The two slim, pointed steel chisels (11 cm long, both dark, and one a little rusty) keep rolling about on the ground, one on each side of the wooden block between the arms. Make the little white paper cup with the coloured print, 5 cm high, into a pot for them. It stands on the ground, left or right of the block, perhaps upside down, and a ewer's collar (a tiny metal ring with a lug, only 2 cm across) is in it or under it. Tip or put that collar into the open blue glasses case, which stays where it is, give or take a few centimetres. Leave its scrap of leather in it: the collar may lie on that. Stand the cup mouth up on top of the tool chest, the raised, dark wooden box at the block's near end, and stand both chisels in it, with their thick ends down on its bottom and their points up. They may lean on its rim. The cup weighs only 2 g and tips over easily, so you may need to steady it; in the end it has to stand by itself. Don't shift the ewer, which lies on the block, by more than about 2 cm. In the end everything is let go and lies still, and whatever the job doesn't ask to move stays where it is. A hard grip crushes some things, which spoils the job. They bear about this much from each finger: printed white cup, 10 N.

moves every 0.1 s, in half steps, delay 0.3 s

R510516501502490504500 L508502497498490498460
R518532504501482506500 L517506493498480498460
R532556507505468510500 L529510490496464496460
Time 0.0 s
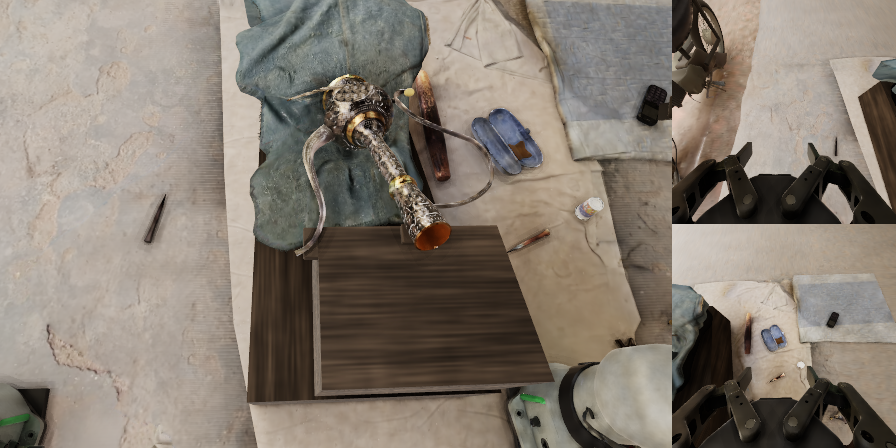C568 R627625344496588548600502503088e614578193 L361622334499586550600500503088e383579183

R537572511509458515500 L539514485496454496460
R539582515511452517500 L542514479496446496475
R539586517513450517500 L540516475499444494482
R537584517515450513500 L538514473501442494500
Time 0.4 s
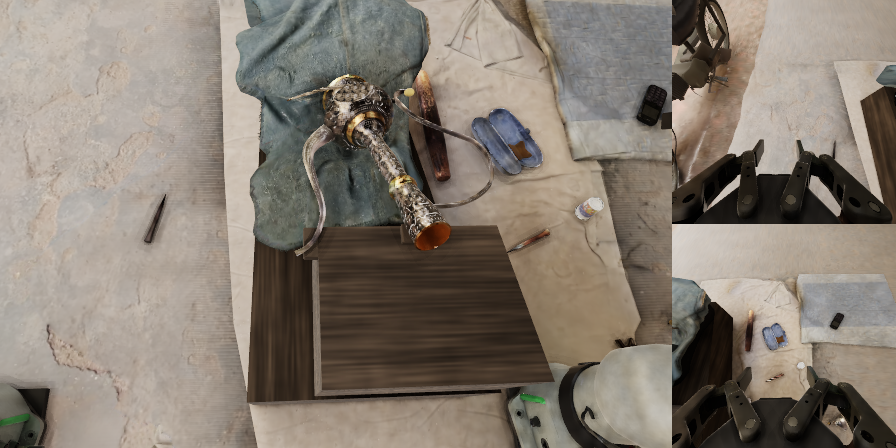C568 R631631343487587548599506515088e619577193 L364623334494587549599498515048e386579183

R537584517515452511500 L538512473502442494500
R533582515517452509500 L539512471504442496500
R531580513517452509500 L539510469506442497500
R531576511519452510500 L541510469508442497500
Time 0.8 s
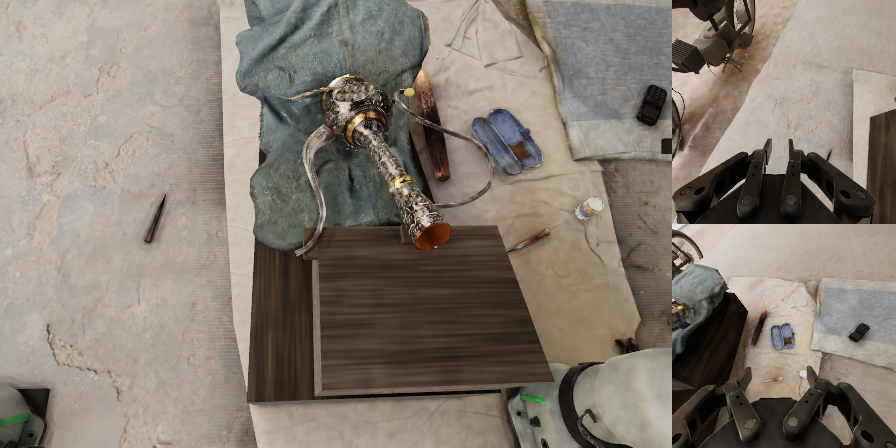C568 R637644344466580549591514539088e631576196 L372626333484588544591496541030e394580184

R529574510519454510500 L541510471508442497500
R529576510519454508500 L542512473510442497500
R529578509518452505500 L544514476510442497500
R534582507516450505500 L546520478508442497500
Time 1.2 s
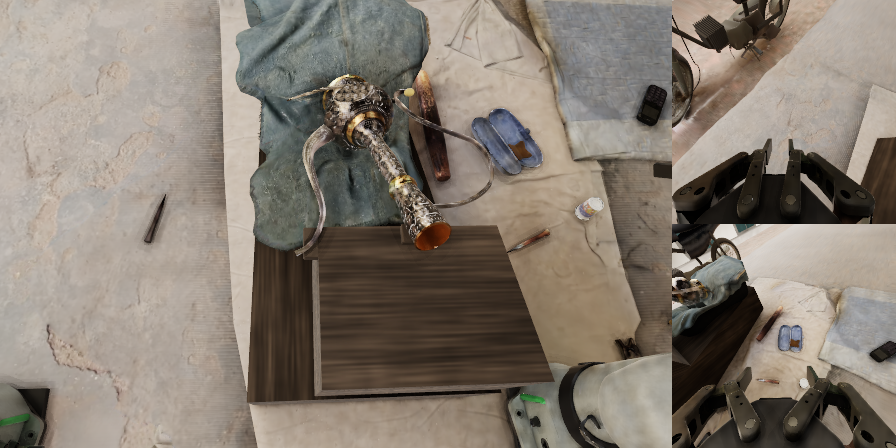C568 R641656344448571547578516561088e646577202 L379630330474588539576494564030e401582185

R540584507516448505500 L548524480508442497500
R545584510514448505500 L550530484508442497500
R549584512514450503500 L551534490506444497500
R541562512510460501500 L539526493504458496500
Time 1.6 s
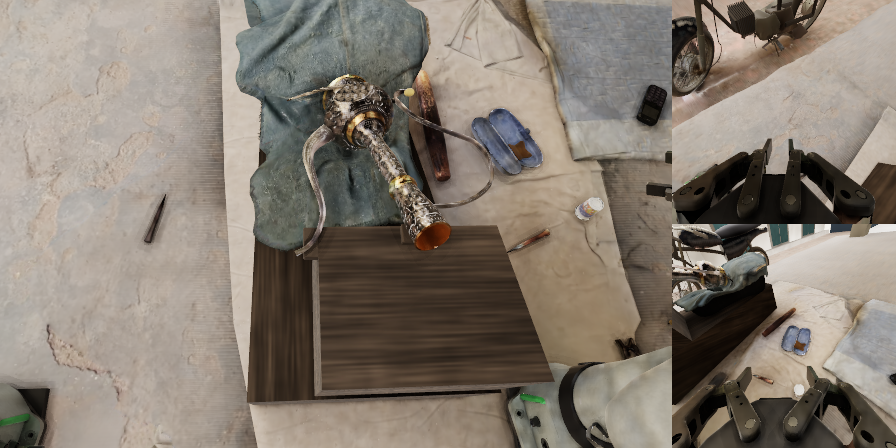C568 R644669345434563541561512578088e661580211 L387635328466588534556490582030e409584186

R541558513512462503500 L542530498502458494500
R541558513513460507500 L548538500503458492500
R535548513513466509500 L546536500501462492500
R532556521515466513500 L552546502499460492500
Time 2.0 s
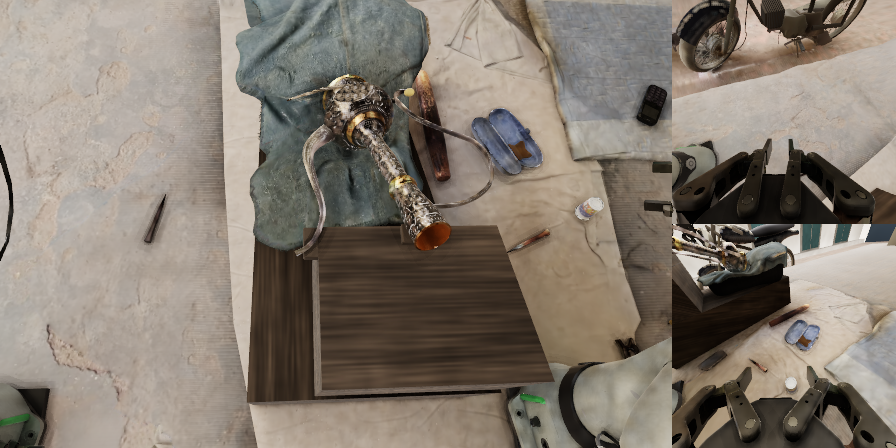C568 R651681345426560529543509590088e675585223 L393641327459587528536487593030e416586189

R528564526519466518500 L558554505497456492500
R520554526519470518500 L552546506497462492500
R506554529517476517500 L555552509497458492500
R494554528515480517500 L559558511499454490500
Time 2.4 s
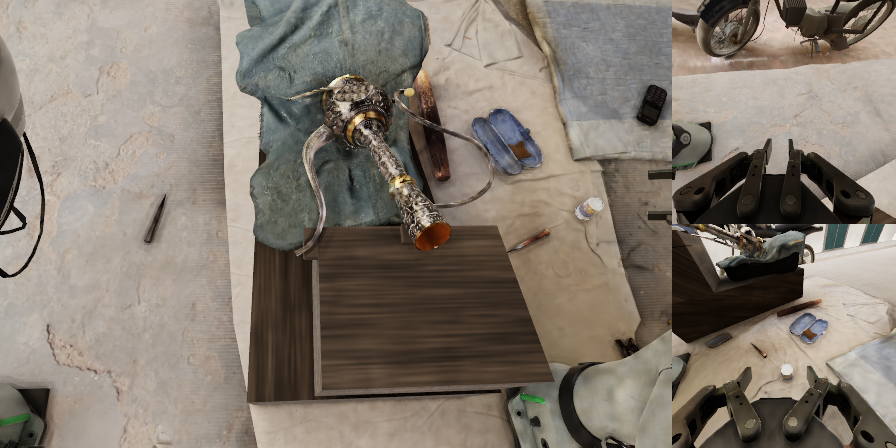C568 R657691345421558518526506596088e683592233 L400648327456587521517485597030e422586193

R490538521513486513500 L549544508499462490500
R493522517509490509500 L551548510499460490500
R497506514507494507500 L553552513499456488500
R499498510506496504500 L559560517501448486500
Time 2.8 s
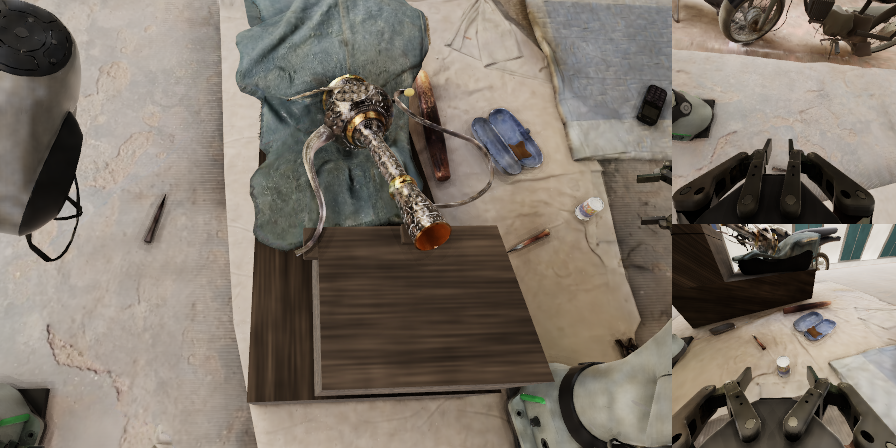C568 R658699347416553512516503599088e690601238 L407657328455588513498484599030e428584201

R501496506506496502500 L558564521501444486500
R499496506506496502500 L556562525501444484500
R497496508506498502500 L554558525501444484500
R495496510 L552554526502444482500
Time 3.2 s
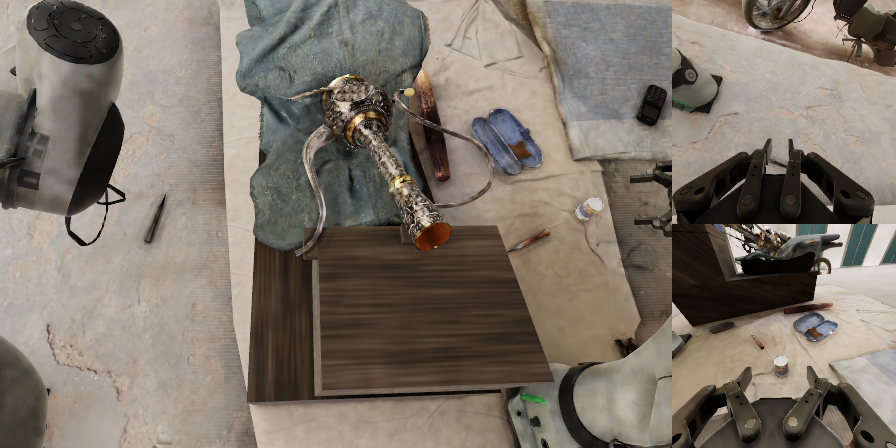C568 R658701348415551512515502599088e692605240 L413665330457590505475483595030e434584209

R495496508 L550552526502444482500
R498496504 L546550528502444482500
L544550530500442482500
R502498496 L542548530500442482500
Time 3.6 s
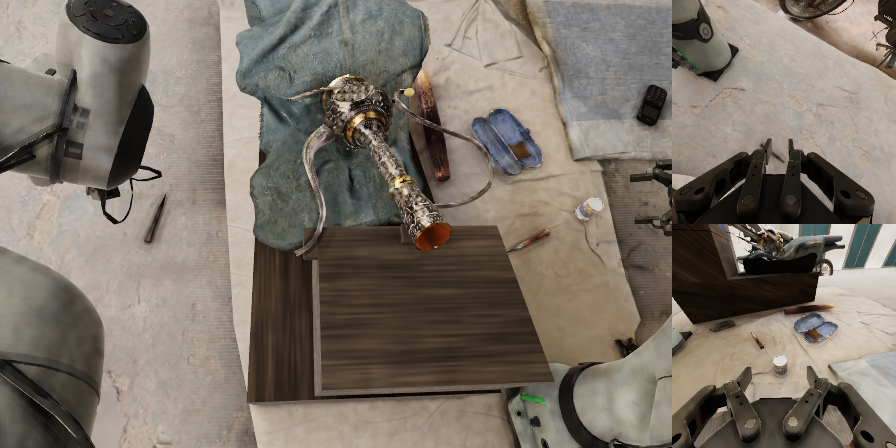C568 R657701349414550512513500599088e692607239 L420675334464593497450483585030e440584220

R502498494 L539546531500442482500
R500498496 L539544533497444484500
L539544533497444484500
R496500498 L539544533495444484500
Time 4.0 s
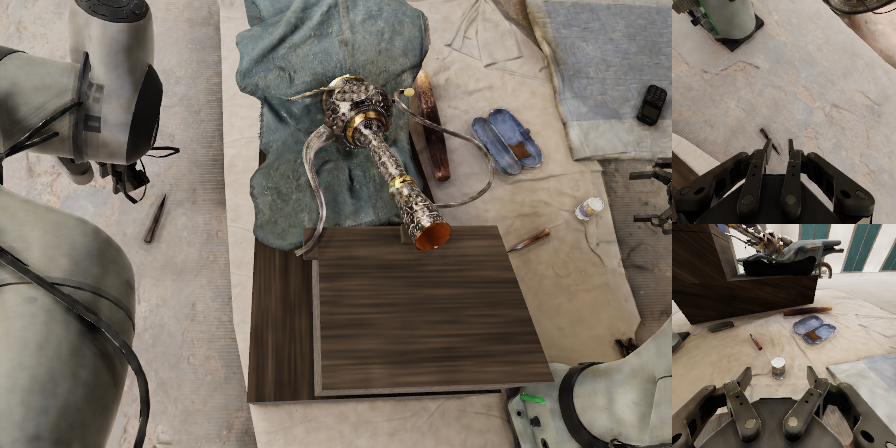C568 R657700349414549513514499599088e692609239 L425683339473596490428487568030e444585231

R496502498 L539544533495444484500
R496502498 L536544529493448485500e520530568
R496502498 L532538525493454489500e521536558
R496502498 L526532520493462493500
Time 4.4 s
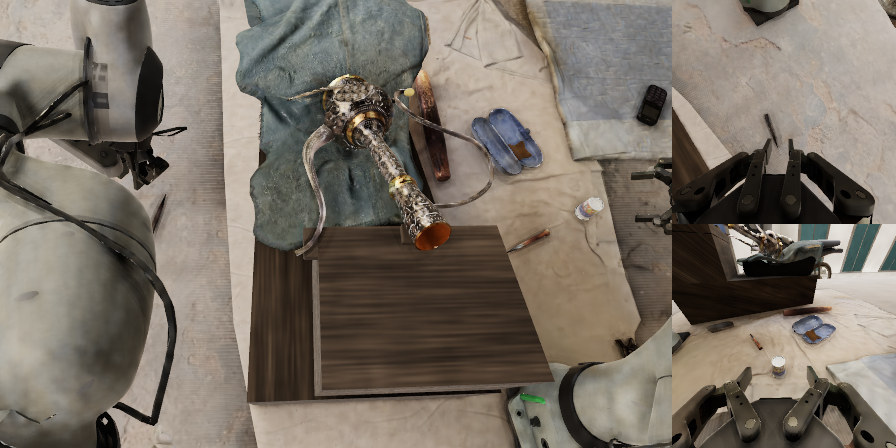C568 R658700349414549513514499599088e692609238 L429691344483597484412492546030e446587242

L517524517496472498500
L509524513498480500500
L505522510500486502500e532556505
L501522508500488504500e534562501
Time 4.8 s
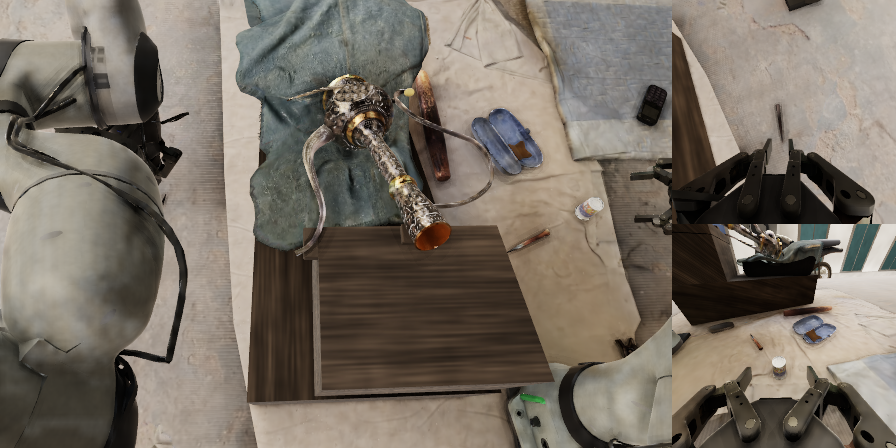C568 R657700349414549512514500599088e692609238 L433697347494597477404500528030e447588250

L497524510499488506500
L493526511501490508500
L493526511501490508500
L495520512499492506500e532564501
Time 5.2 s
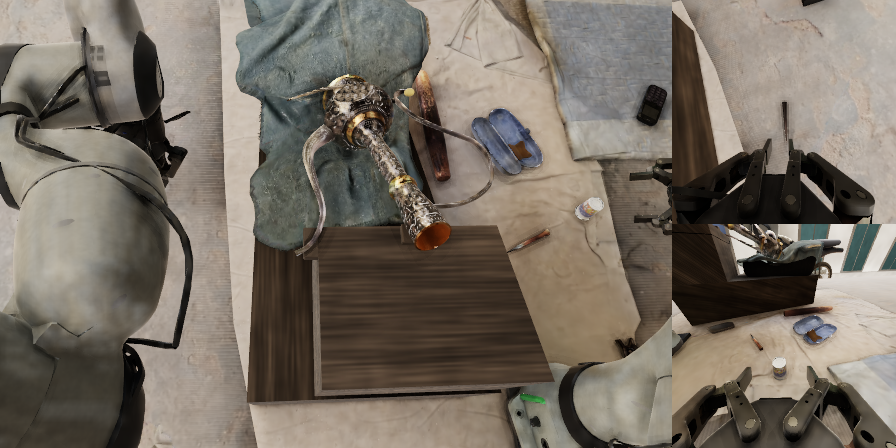C568 R657700349414549512514500599088e692609238 L435699346498597476403503523030e448590252

L495512512499494506500e528558498
L493508511501494506500
L491504513501496506500
L491502511501496506500
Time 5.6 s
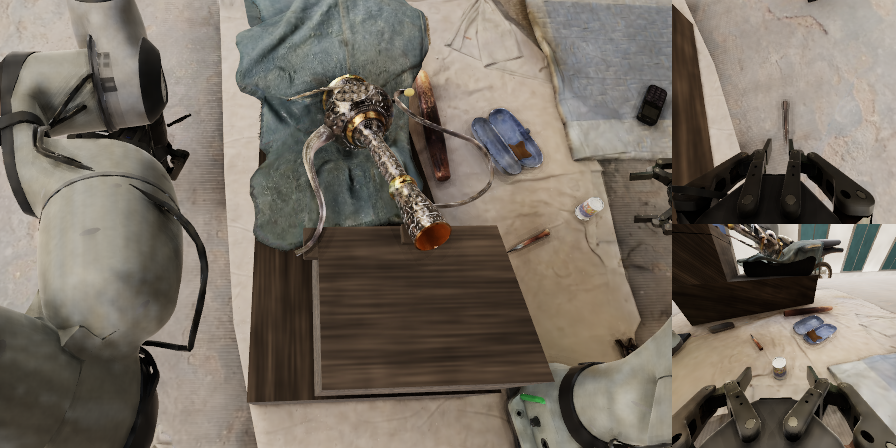C568 R657700349414549512514500599088e692609238 L435702346498597475402503520030e450593252

L493500509501498506500
L491500509501498506500
L491500507501498506500
L492502505
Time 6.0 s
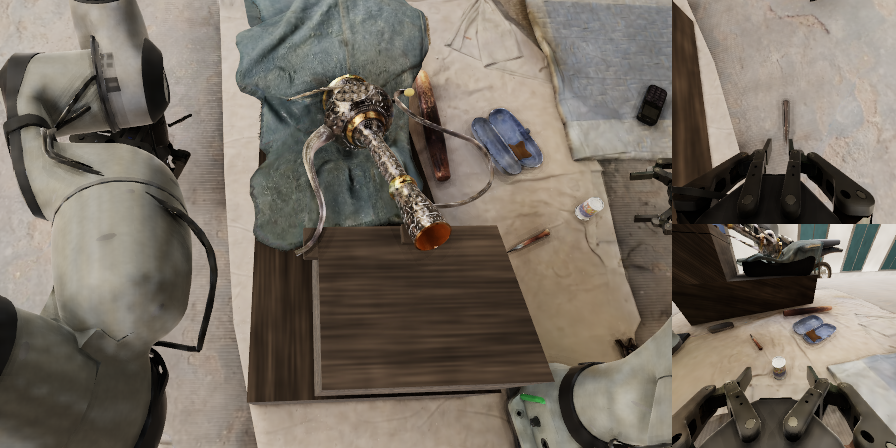C568 R657700349414549513514499599088e692609238 L435702347498597475402503519030e452596252

L494502501
hold
hold
L502498496
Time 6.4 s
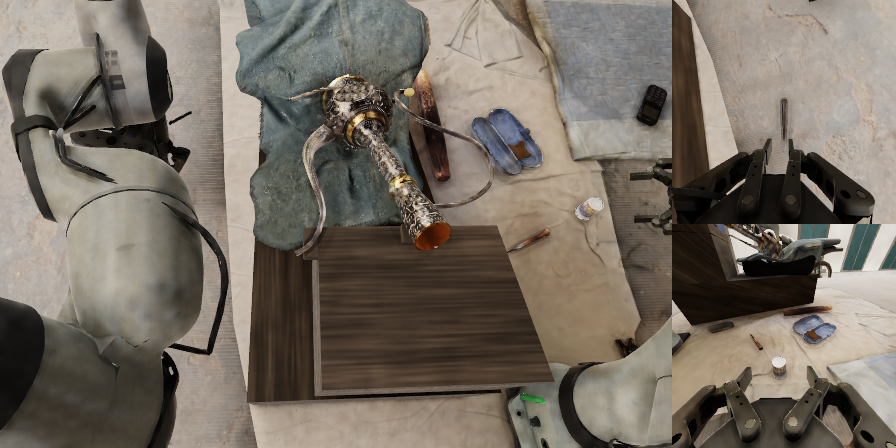C568 R657700349414550512514500599088e692608238 L434703348495597476402499519030e453599252

L504496496
L504498496
L504498496
L504498496
L504498496
L504498496
L504498496
L504498496
L504498496
L504498496
L504498496
L502500496
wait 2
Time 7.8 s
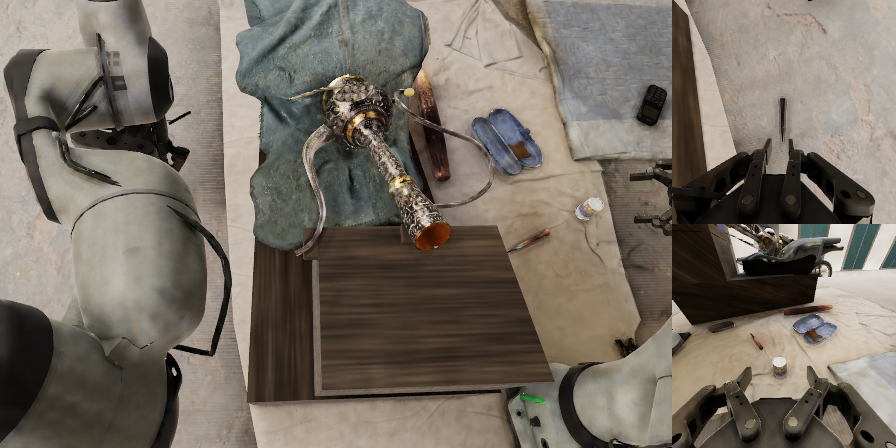C568 R657700349414550512514500599088e692608239 L434703348495597476402499518030e453600252

L496502498
L496502498
L496502498
L496502498
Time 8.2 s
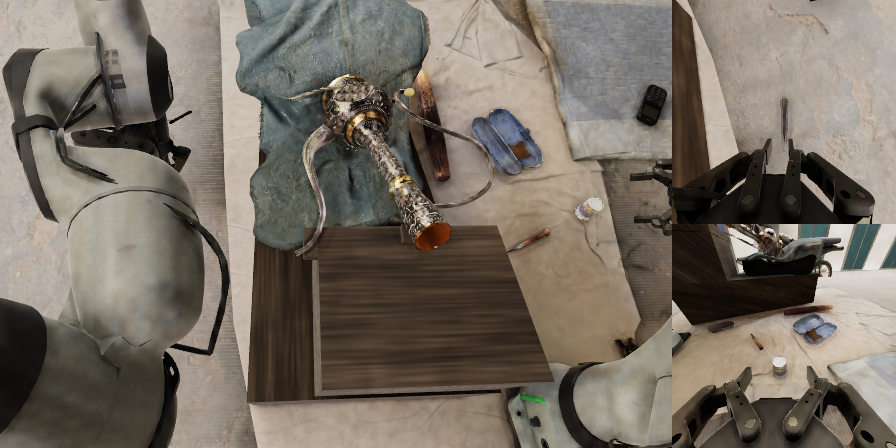C568 R657700349414550512514500599088e692608239 L434702348496597476402500518030e453599252

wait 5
R486512501500500500460 L493516489
R472526502500500500460 L488532477
R460536503500500500460 L486548471
R454540502500498500476 L490554471
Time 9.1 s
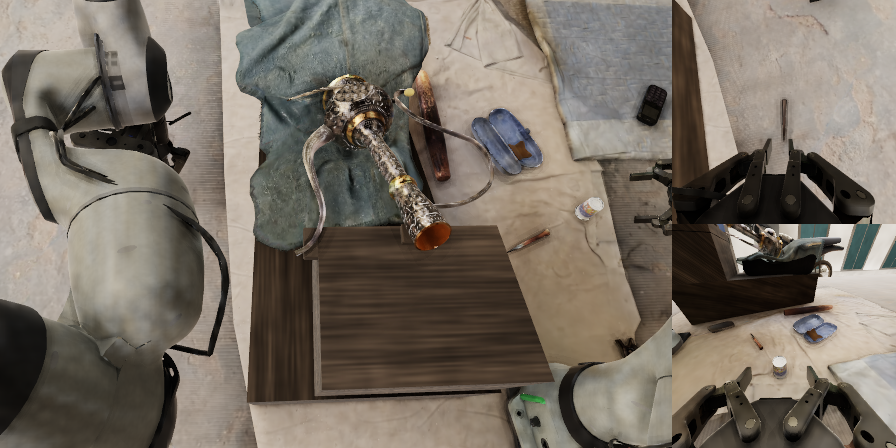C568 R657700349414550512514500599087e692608239 L434703347496597476402500518030e453600251

R458536500500498500492 L494552477e516536479
R470528501 L495538486e516538481
R476522502 L494532496504504498500
R480520502 L490530505506506501500
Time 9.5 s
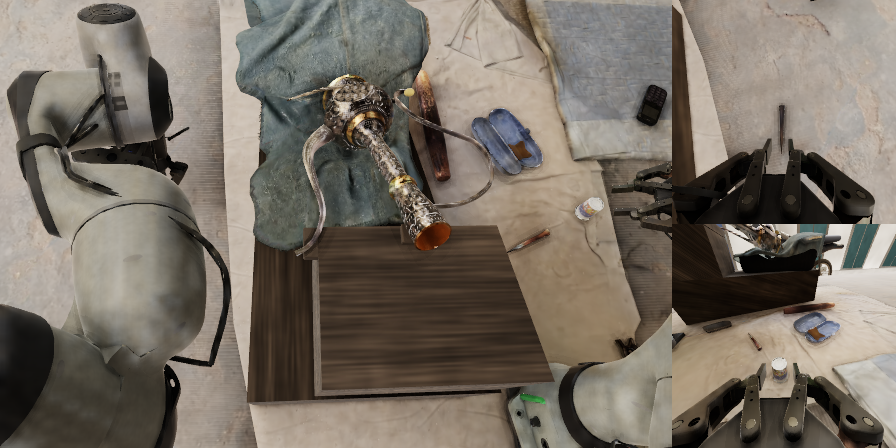C568 R652705349414550512514501599046e693609240 L433710342495596474401499517030e454600250

R480518504 L487532511506508501500
R480518504 L485532511506508502500
R482514504 L485528513506506502500
R481514506 L485528515506506502500e521562494
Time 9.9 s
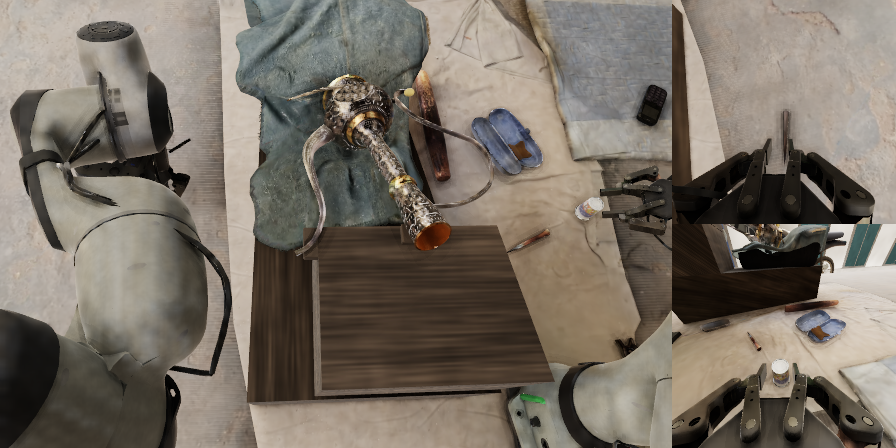C568 R649708349415551511514502599046e693609242 L434713339497596474401502516030e454601248

R481514508 L485528517506506502500e522564496
R481516508 L482528519506506504500
R483512509 L483524517504508504500
R485508509 L485520515504508504500
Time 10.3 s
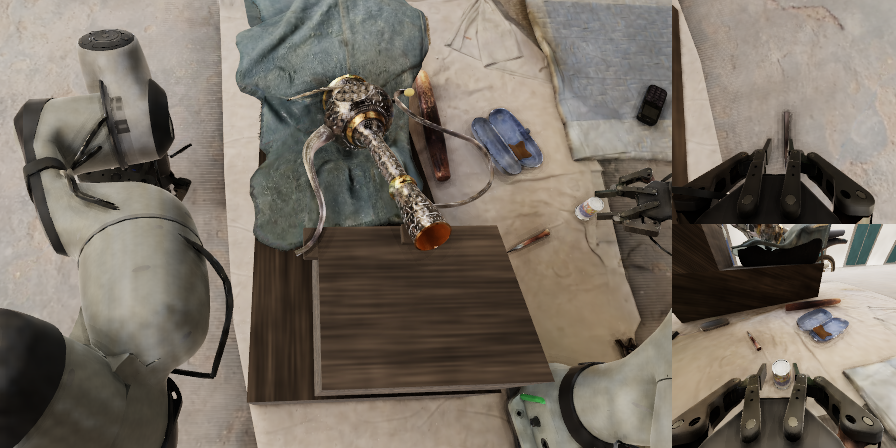C568 R647710349415551511514502599046e693609242 L434715339498597474401502516030e454602248

R489506509 L487516515504508504500
R491504507 L489512515502506502500
R491502507 L491512515502506502500
R495500508 L491512515502506502500
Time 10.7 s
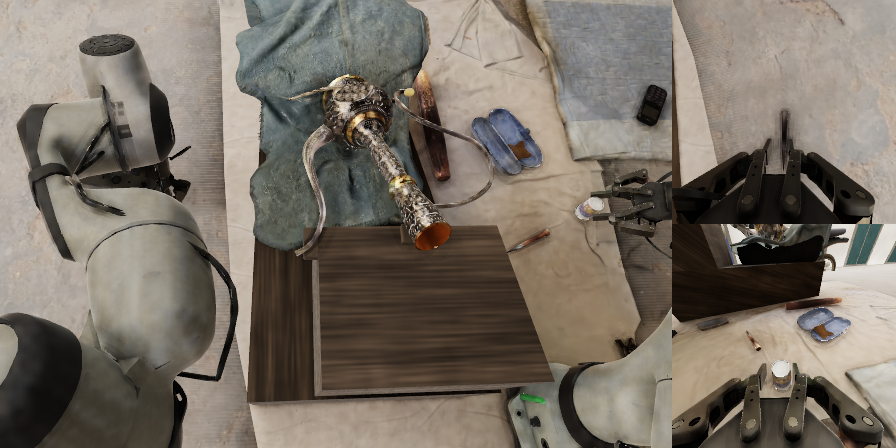C568 R646711349415552511513501599046e694610243 L433717339497597475401501516030e455604248

R500498504 L489510513502506504500
R504496502 L487508513501504506500
R506494501 L487506513501502506500
R506494501 L489502509
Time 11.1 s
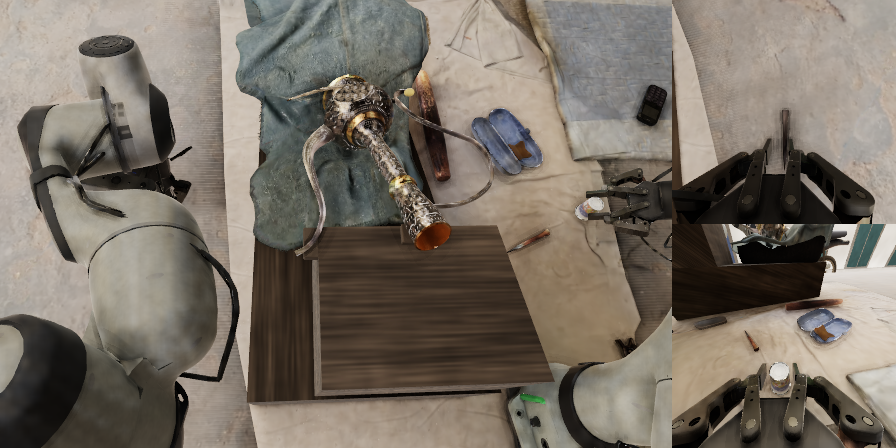C568 R644712350414550511513500599046e694613242 L434718340498597475402503518030e456606248

R504496498 L492500505
L496496502
L500496498
L504496496
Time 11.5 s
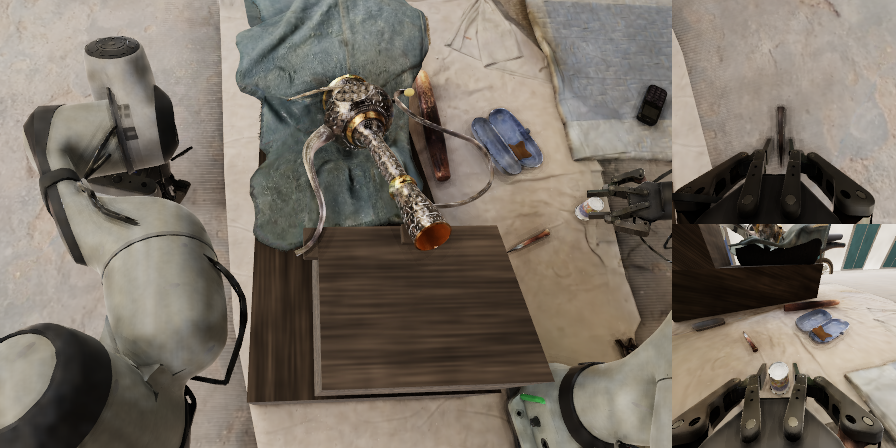C568 R645711350414550513515500599046e694614241 L432719341494597476402499519030e457610248

L504498496
L504498496
L504498496
L504498496
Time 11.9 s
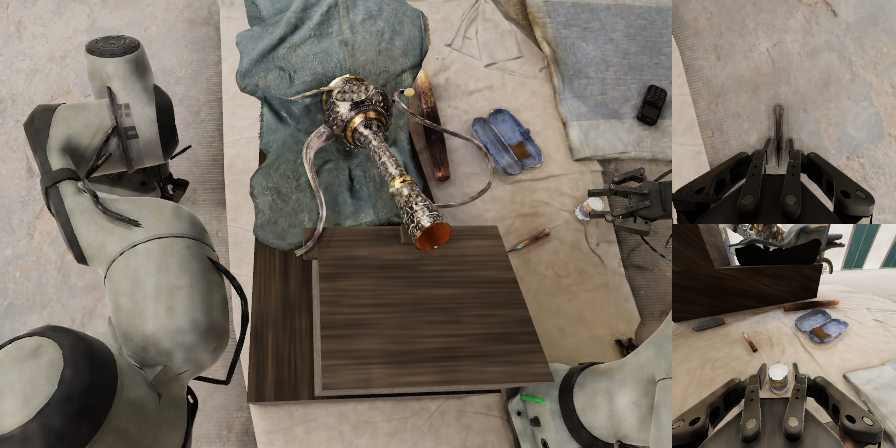C568 R645711350414550513515500599046e694614241 L431718342494597476402499519030e457611248

L504498496
L504498496
L504498496
L504498496
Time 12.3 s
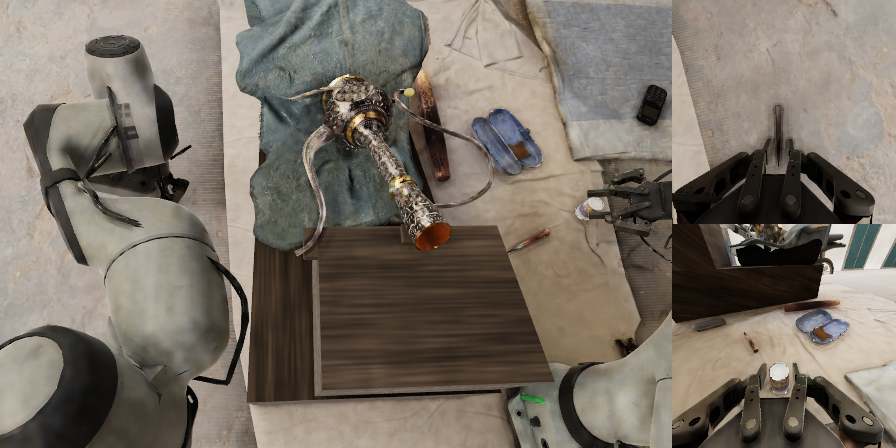C568 R645711350414550512514500599046e694614241 L432718342494597476402499519030e457611248

L504498496
L502498496
hold
L498500496
L496502496
L494502498
L494504498
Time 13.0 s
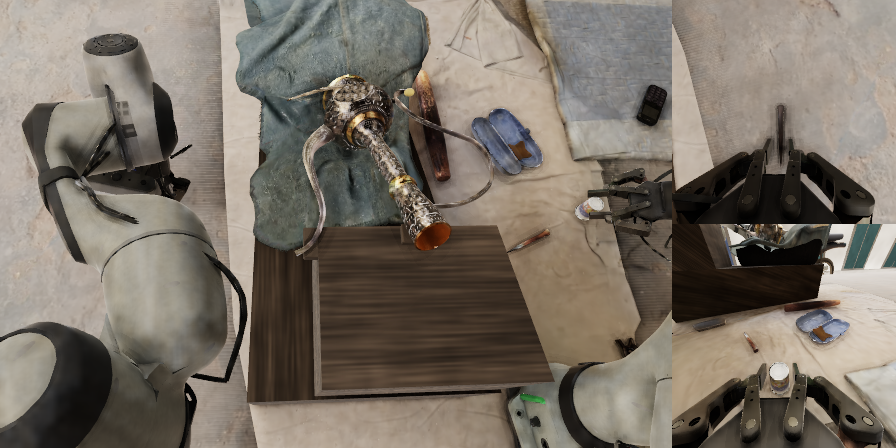C568 R645711350414550512514500599046e694614241 L432718342496597476402501519030e457610248

L496502498
hold
hold
hold
